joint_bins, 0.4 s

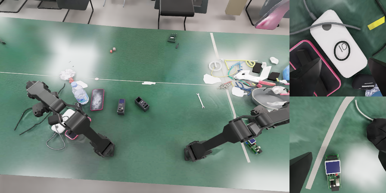R joints -69 107 92 -72 -7 -99, 146 -562 123, 14 -1 -99, 50 -86 8, 86. L joints 57 99 81 -67 -7 -59, 164 519 112, -6 13 -99, 90 44 0, 63. Camera -157 24 921, 49 2 -87, 5 -100 1

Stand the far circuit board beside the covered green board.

98 144 136 115 125 85 255 128 128 128 128 128 128 185
